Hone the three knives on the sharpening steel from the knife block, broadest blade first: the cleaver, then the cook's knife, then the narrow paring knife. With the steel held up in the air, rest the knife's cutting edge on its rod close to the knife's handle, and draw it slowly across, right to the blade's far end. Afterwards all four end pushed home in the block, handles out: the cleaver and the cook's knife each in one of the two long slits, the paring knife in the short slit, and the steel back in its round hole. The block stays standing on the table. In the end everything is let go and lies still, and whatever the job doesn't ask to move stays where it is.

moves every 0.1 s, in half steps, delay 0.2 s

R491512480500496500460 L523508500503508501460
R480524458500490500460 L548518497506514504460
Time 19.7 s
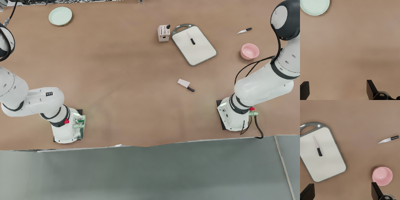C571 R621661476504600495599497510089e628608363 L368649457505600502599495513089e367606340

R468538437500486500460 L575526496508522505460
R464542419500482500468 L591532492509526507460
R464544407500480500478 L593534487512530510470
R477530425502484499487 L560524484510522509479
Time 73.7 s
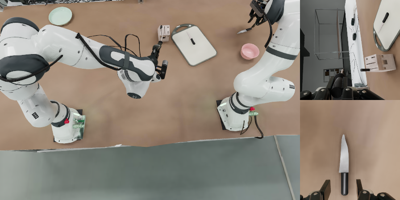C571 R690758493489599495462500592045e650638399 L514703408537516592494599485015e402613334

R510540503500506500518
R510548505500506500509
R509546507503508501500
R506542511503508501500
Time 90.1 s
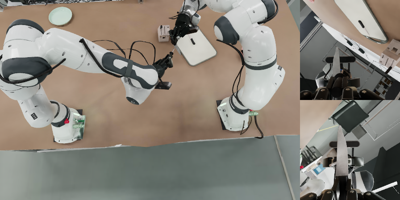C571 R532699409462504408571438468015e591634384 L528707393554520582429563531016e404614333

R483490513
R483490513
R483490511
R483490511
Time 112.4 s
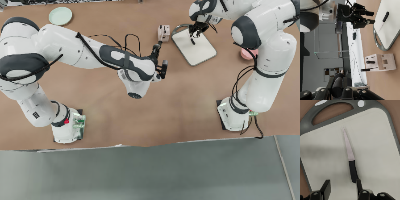C571 R578753464489599505598510519045e597617366 L514703409536516592494599485015e402613335

R508526510510486488500
R506528511512486487500
R505526509510488488500
R505520507507490489500
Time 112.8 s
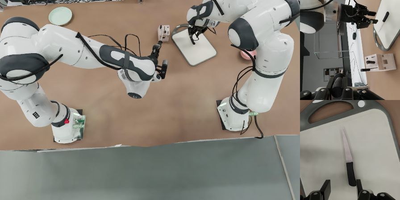C571 R579755464493599509597505523045e595619366 L514703409536516592494599485015e402613335

R505514507505492492500
R505508509504492494500
R506506511505494496500
R505506509503494497500
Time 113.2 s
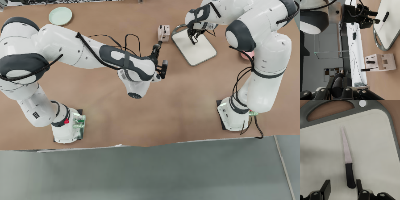C571 R579757464495599510597502525045e593619366 L514703409536516592494599485015e402613335

R505506507503494497500
R504506505
R503504503
hold
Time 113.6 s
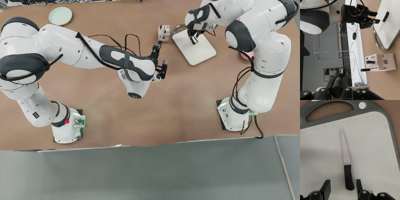C571 R579758465497599512596500527045e593620366 L514703409536516592494599485015e402613335

hold
hold
hold
hold
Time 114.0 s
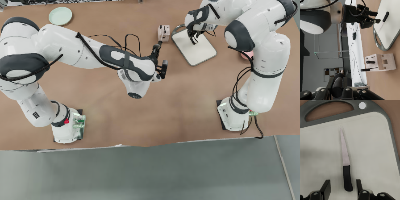C571 R580758465497599512596500528045e593620366 L514703409536516592494599485015e402613335

R496498500
R496498500
R496496500
R498496501
R498496501
R500508504500498500521
R503522509500494500521
R503532509500492500518
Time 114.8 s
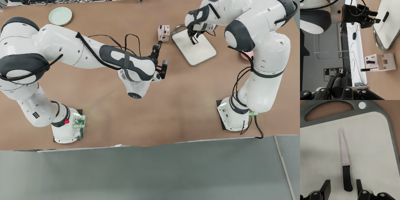C571 R580758465497599512596500528048e593620367 L514703409536516592494599485015e402613335

R506538511500494500509
R504540511
R502540510500498500500
R500534511
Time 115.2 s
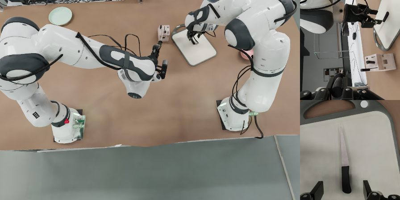C571 R581761465496599512595500531066e593621369 L514703409536516592494599485015e402613335

R497532510
R497532510
R497532510
R499528509
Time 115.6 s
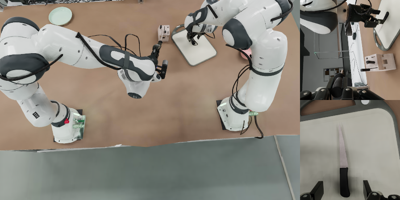C571 R581765465496599511595500532066e592623371 L514703409536516592494599485015e402613335

R499522509
R499516509
R499514509
R499512509
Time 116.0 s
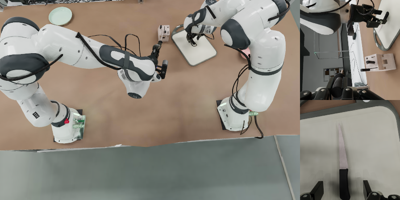C571 R581767465496599511595500532066e591624372 L514703409536516592494599485015e402613335

R499512509
R500512506
R500510504
R499506503
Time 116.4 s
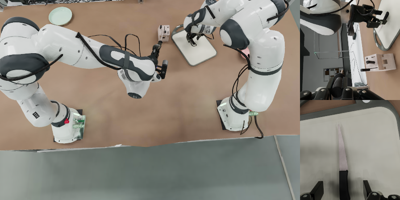C571 R581768466496599511595500532066e591625372 L514703409536516592494599485015e402613335

hold
hold
R500496500
R499496498
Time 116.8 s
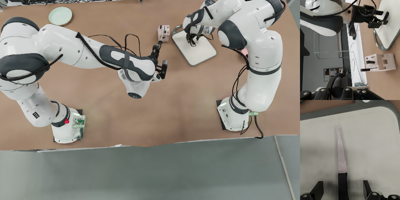C571 R581769466496599512595500532066e589626373 L514703409536516592494599485015e402613335

R501496497
R501496497
R501496497
R501496497
R501496497
R501496497500500500460
R501496497500500500460
R501496497500500500460
R501496497500500500460
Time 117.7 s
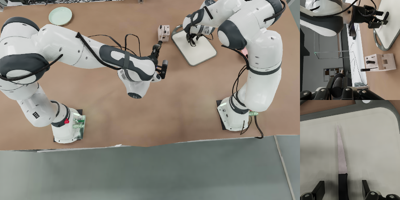C571 R580769467496599512595500532053e589626373 L514703409536516592494599485015e402613335

R501496497500500500460
R501496497500500500466
R500498496500498500475
R500500496500498500484
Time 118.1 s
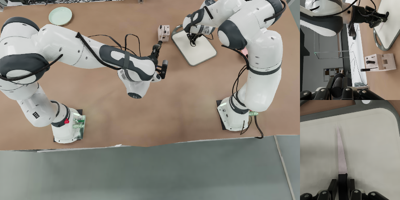C571 R580768467496599512595500532017e590626373 L514703409536516592494599485015e402613335

R502500495500498500484
R500500496500500500484
hold
hold
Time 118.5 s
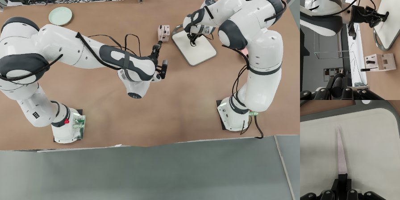C571 R581768466496599512595500532016e590625373 L514703409536516592494599485015e402613335

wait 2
R498486501
R497470499498498501490
R494442496492496507490
R490416491486494514490
R479396482475492526490
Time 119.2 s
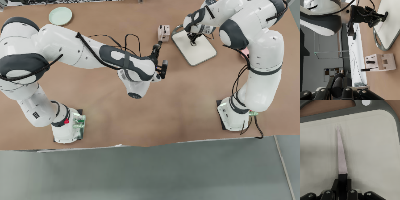C571 R580766467495599512594500533016e592623372 L514703409536516592494599485015e402613335

R466382478470488534490
R455380476466484540490
R451382476466482542490
R439390473465482543490
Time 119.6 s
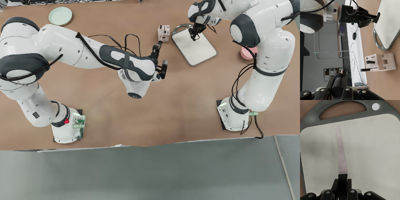C571 R576751464481598500591518537016e600618369 L514703409536516592494599485016e402613335

R428400471465482543490
R421408470465482543490
R417414471465482543490
R417416471465482543490
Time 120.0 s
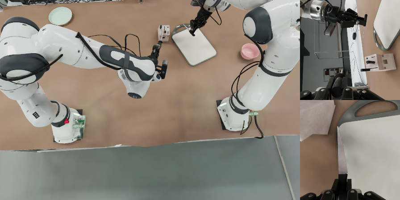C571 R568734458462590481581543540016e608614369 L514703409536516592494599485016e402613335

R415420472464482541490
R416426473464482541490
R414432474463482539490
R414438474463482539490
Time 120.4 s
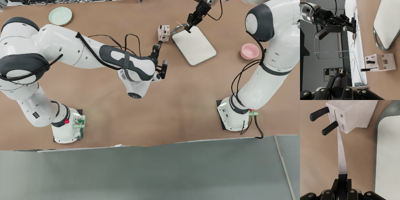C571 R556720451445575463566566537016e610615371 L514703409536516592494599485016e402613335

R413440472463480539490
R414442470464480541490
R414442468464480541490
R415444465464480541490
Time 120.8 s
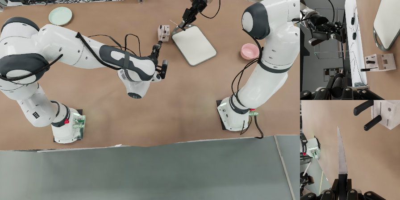C571 R544708444435555447547583530016e609618376 L514703409536516592494599485016e402613335

R413446461461480540490
R419454459463480539490
R427464459466480536490
R443476468472484529490
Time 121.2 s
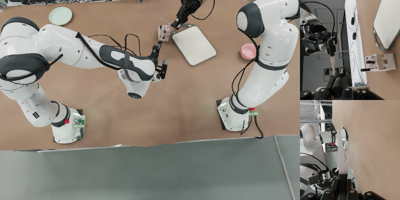C571 R532698436431531435526595518016e607622381 L514703409536516592494599485016e402613335

R459494468477488523490
R472504470480490520490
R479510472483492517490
R484512474484492514490
